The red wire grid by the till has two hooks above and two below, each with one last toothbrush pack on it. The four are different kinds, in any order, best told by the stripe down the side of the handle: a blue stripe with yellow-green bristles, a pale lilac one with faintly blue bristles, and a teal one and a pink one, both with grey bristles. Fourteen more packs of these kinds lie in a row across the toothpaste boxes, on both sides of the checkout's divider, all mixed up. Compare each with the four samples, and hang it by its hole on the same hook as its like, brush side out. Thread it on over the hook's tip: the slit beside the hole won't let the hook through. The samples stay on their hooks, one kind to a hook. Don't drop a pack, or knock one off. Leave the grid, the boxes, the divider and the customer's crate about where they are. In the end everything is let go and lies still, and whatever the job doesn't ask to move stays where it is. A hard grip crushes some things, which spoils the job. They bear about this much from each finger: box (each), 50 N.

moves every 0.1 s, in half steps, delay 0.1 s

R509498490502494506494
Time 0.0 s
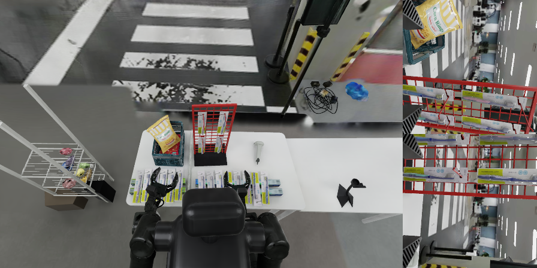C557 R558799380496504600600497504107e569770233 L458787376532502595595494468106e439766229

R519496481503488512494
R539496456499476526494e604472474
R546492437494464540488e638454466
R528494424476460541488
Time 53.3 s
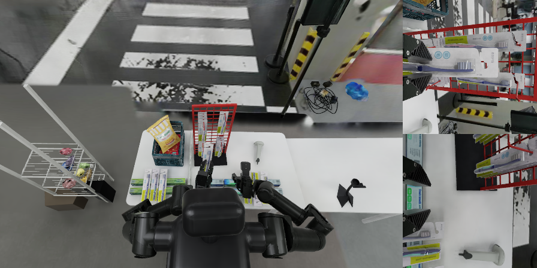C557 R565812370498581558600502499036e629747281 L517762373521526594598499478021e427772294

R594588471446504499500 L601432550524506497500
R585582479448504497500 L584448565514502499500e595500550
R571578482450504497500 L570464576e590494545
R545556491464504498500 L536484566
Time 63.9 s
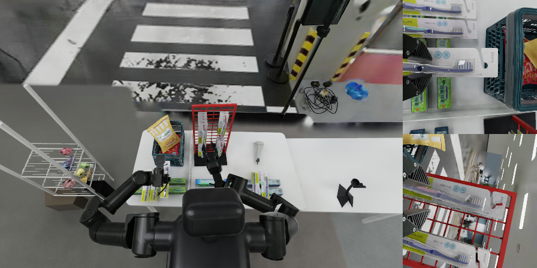C557 R515759398472502596593475527036e609760297 L450817366503593536600497498021e391744288

R584558441501452444500 L584420507538508494500
R585558447501452444500 L586422505536508494500
R587566451501454444500 L590424509536508494500
R591566455501454444500 L592428509536510494500
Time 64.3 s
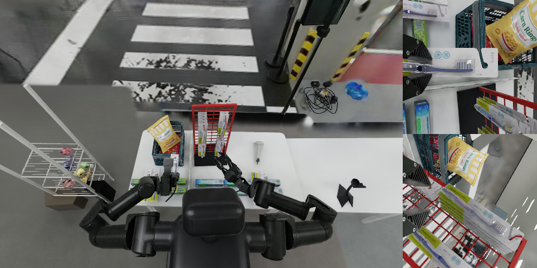C557 R529772385443519580560443556036e635734287 L466800369508579561600496492021e393747284

R595574457499454444500 L594430509536510494500
R596570463501456444500 L595430511534508494500
R596572467501456444500 L597430514534508494500
R594572469501454446500 L597430516534508494500
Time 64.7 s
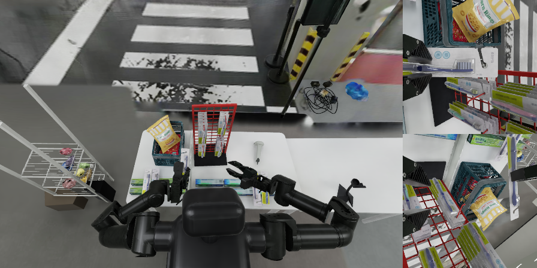C557 R547786375431545557511429569036e642717281 L483785373513560579599497486021e401757285

R596570473501454446500 L597434514532508494500
R596570475501456446500 L597434516532508494500
R593568479503456446500 L599436518532508494500e579546519
R587570481503454448500 L599440522530508496500e583542521
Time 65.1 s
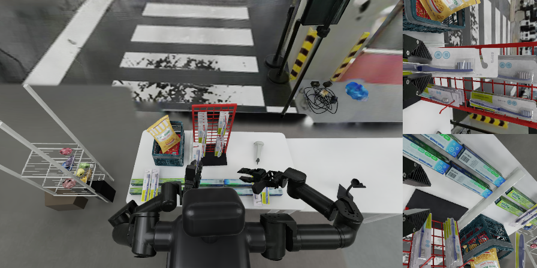C557 R566802367439572534458435564036e642714281 L502771377518538591598497481021e415767289

R583570483501452448500 L599444522528508496500
R581572485501452448500 L597440526528506498500
R577572492501452448500 L599444528522506497500
R575574492501452448500 L600444532518506497500
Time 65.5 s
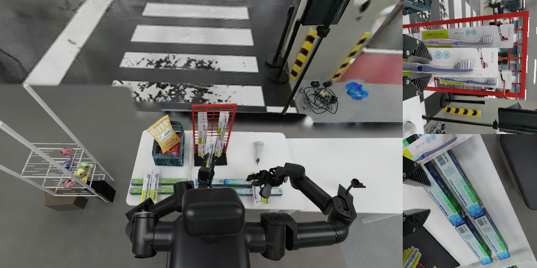C557 R584818362464592516418460541036e640720287 L521758382522518596597499477021e430773295

R560574499501454450500e472556540 L586452537510502499500
R552574505501456452500e466560542 L576460538
R524554509500470468500 L548478533
R507536510499482480500 L524492527
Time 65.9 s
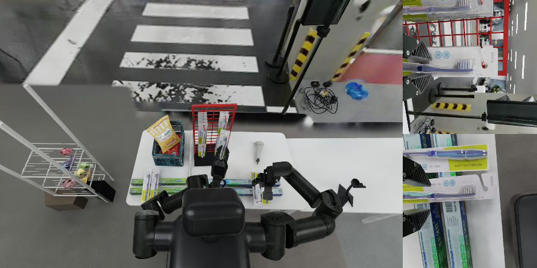C557 R597833362495599509401494511036e635730295 L537750389524512596597500476021e446773305

R499516510500490492500 L507500516
R496506502 L502496508e495494512
L500496504e494494508
hold
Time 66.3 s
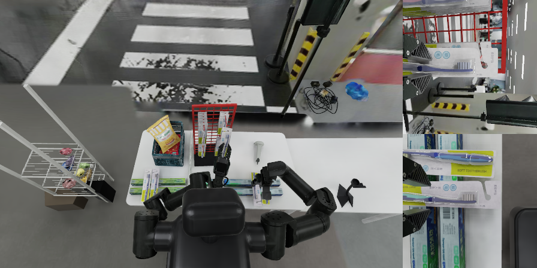C557 R598836363500600509400500504036e632733298 L539749392524512596597500476021e449772307

hold
hold
R500520500 L500506508
R500540498 L499510514
R498546494 L497510518
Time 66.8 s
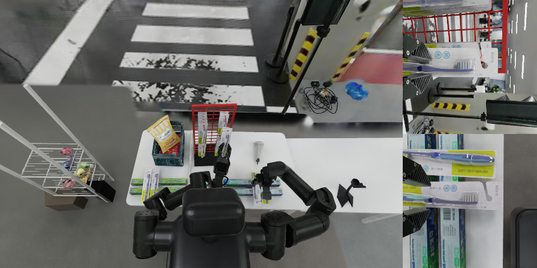C557 R598838364500600510400500504036e632734298 L539750393524512596597500476021e448771308

R498542496 L497510518
R498526500498500500494 L497508520e485486521
R496514498498500500494 L497508522e485484525
R498506498500500500488 L498506528
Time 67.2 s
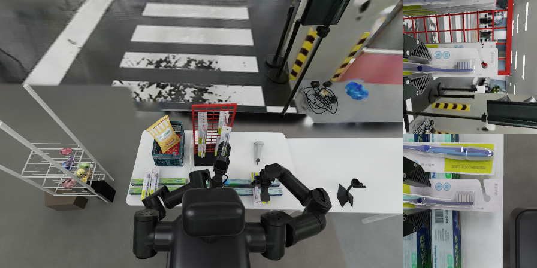C557 R598845363500600509400500504034e630737299 L539752396524512596597500476021e447770310

R498502500500500500488 L500510530504500500500
R498500500500500500488 L497506544508498498500
R498500500500500500488 L499506554512498497500
R498482500500500500488 L498504564514496497500
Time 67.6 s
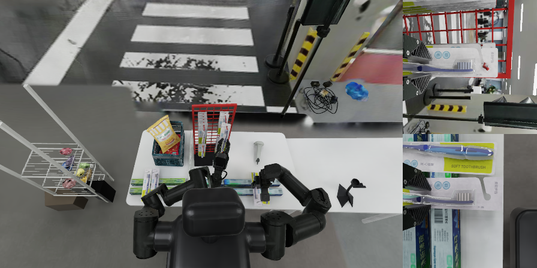C557 R598845363501600509400500504021e630737299 L539753404524507597597500476021e446768312

R498466500500500500489 L500508566512496499500e506482526
R500450504502500500494 L503504560512498499500e508482529
R502444504502500500494 L503500556512498499500
R500464504502500500494 L502502530506498500500
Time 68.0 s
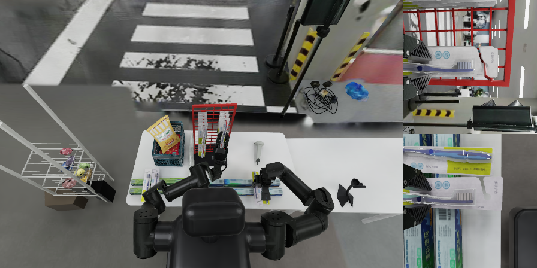C557 R598838363501600508400500504021e632734298 L538754416522498598598500478021e447766316

R500486504502500500504 L501500510
L504496500
L504498498
L502498498
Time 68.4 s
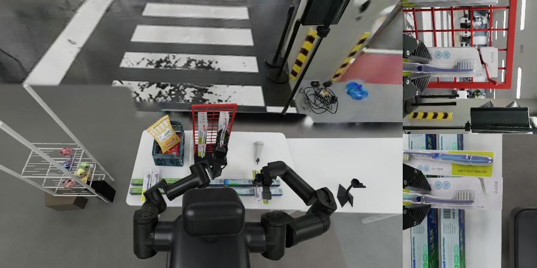C557 R598835363501600509400500504021e633733297 L538754419521496598598501479021e448765317

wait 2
R498488498500508506500 L502498498500500498517
R496476494499516510500 L502498498500500498517
R492460494499534520500 L497502480496500500514
R482452491498548528500 L492508461492498502506
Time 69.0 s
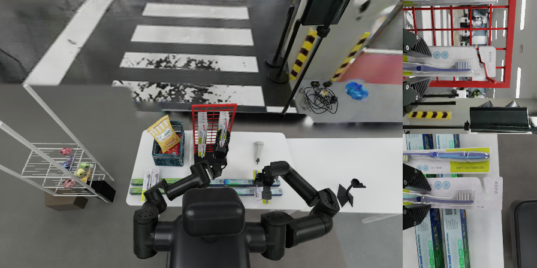C557 R596832362495599509401494514021e635730295 L539754418521497598598500479033e447765317

R480454495498558534500 L468526432480498501500e459506484
R472462496496562538500 L445544411468498502500e440510470
R468470498496562538500 L419554411464496504500
R464474500496562538500 L402560420464496502500
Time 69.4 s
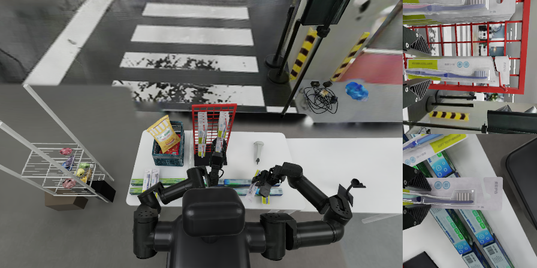C557 R591822363473595514421470553021e640723286 L531761404519514597598499481037e439767312

R462480500496562538500 L388568435462494502500
R462482502496564538500 L385572441462494504500
R458486500496562538500 L381570449464494504500e428498434
R456490499496562538500 L378574453464494504500e428492432
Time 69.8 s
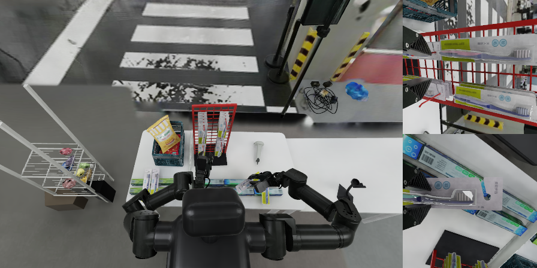C557 R583817365457585530466454582021e642716280 L510776390516541590599496484037e423767302

R454490501496562540500 L376578459462492504500
R454492503496562540500 L374576463464492504500
R452494505496562538500 L372576467464492504500
R448494507496560540500 L374578467464492506500
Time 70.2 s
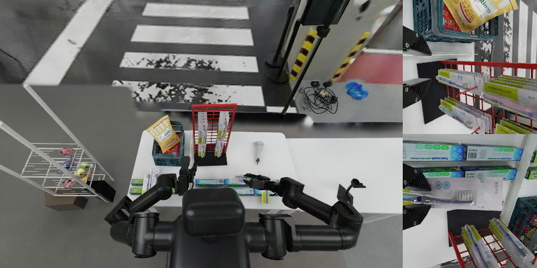C557 R574814368453572551521453586021e643714278 L486792381512565575599494489037e408761291

R441492509496560542500 L371580473464492506500
R445494513496562540500 L371582473462492506500
R439496515496560540500 L369584474461492508500
R437496516498560542500 L371582475462492506500e468458492
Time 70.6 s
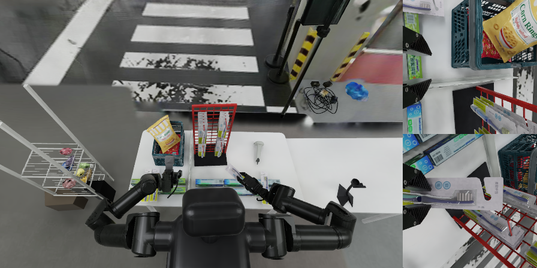C557 R564812372462561570569468565021e641723278 L462808374508583555600495494037e395750286

R434498524498562542500e454618491 L371584477460492506500
R430500528498562542500e435636486 L373586479460492506500
R428504540498550534500 L383582483460492506500
R421510550497534524500 L391580484460492506500
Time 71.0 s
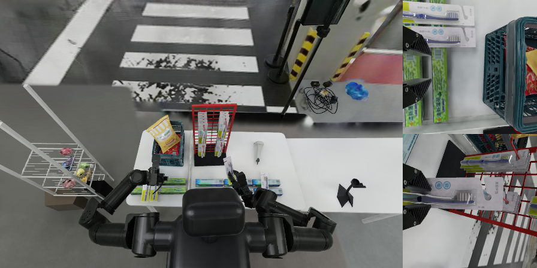C557 R552812377480554582596492528021e631744278 L438826368503596529600497499037e392744288

R445508551499516512500 L432556494470494504500
R470506542502504504500 L464536500478494503500
R495506524 L490516503490496499500
R495502510 L494504504
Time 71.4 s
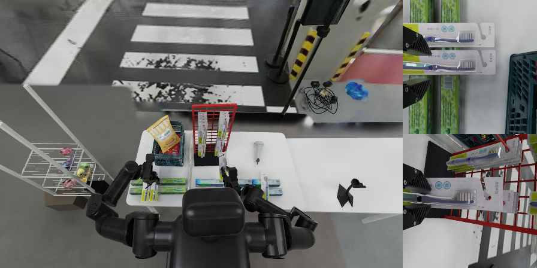C557 R543814385485553584598500518021e620758282 L426836366500600510600500502037e395746297

hold
hold
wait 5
R500504508 L500514500
R501508516 L500530502
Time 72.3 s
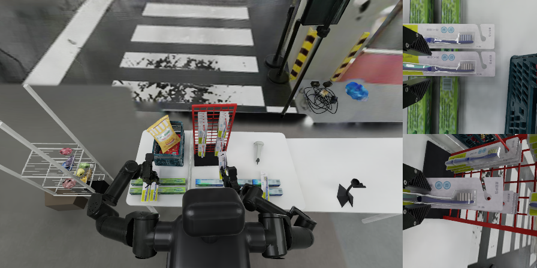C557 R542814386485553584598500518021e619758283 L426837366500600509600500503037e396746297

R501510520 L502536500
R501510518 L504536498
R499510518 L502530500
R501510518 L502526500
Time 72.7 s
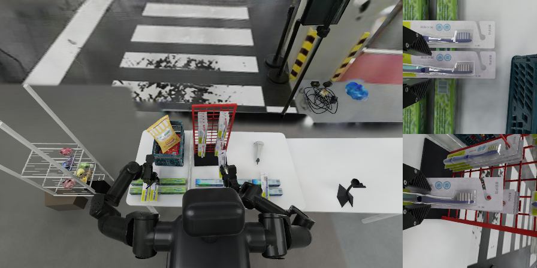C557 R542816390485553584598500518021e618760284 L425843367500600509600500503037e398748298

R498510528504502500500 L502516500500500500494
R498512536508504500500 L504510500500500500494
R493514554520506503500 L504506500500500500488
R492516568530510504500 L504506498498500500488
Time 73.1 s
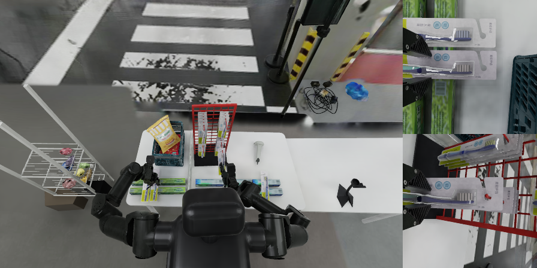C557 R542818397486548587599499516021e613763286 L425846367500600509600500503032e399749298

R492522572534514504500 L502502498500502500488
R492522572536514506500 L502500498500502500488
R495518554532512504500 L502482498500500500488
R500516538528512502500 L500466498500500500489
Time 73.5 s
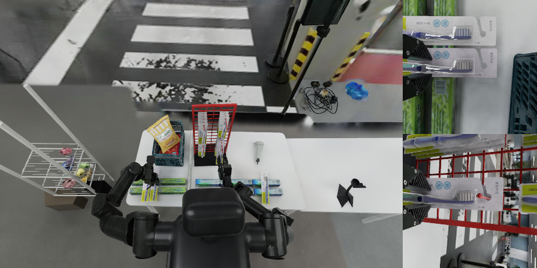C557 R539819411493524597600500508021e598771288 L426845367500600509600500503021e399749298

R501512518516508501500e444518505 L498452502500502500494
R504510504 L498448502500502500494
R508502500 L500466506502500500494
L500486506502500502504
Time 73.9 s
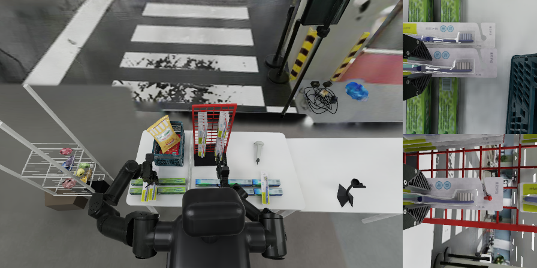C557 R539821415497514599600499504021e588774290 L426837366500600508600500503021e397746298

hold
hold
hold
hold
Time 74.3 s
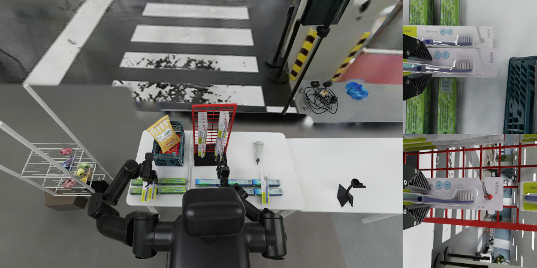C557 R539821415497514599600499503021e588774289 L425836367499600509600501503021e396746298

hold
hold
hold
hold
R500500500500500500516 L504482494504502498500
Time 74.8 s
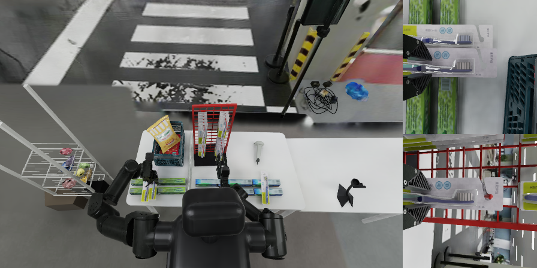C557 R540821415497514599600500503021e588774289 L426836367499600509600501503021e396746297

R500500498500500500516 L511464489508502498500
R503500480496500502514 L543442484520504499500
R506500464492500502506 L581428481530506498500
R528506429480500501500 L620434477534510496500
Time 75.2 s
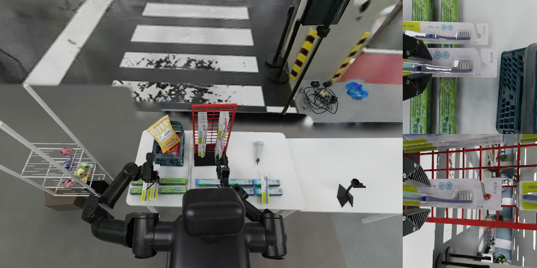C557 R540821412497515599600500503035e591774287 L432827366500598520600499502021e393744292

R548506403470502500500 L633448480534512496500
R574506394462502500500 L647460484534512494500
R586504399456502501500 L651466491534510494500
R605502414454502501500 L655474491533510492500
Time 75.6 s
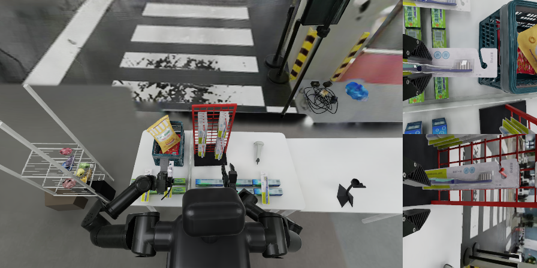C557 R552824394499539592600502501036e609766277 L458816365504589545600498495021e394749284

R609502424454502501500e598412472 L657478495533510492500
R618502435454504499500e585408483 L654484501532510494500
R622506439452504499500 L656488503530510494500
R629506449450504499500 L654492509530510494500
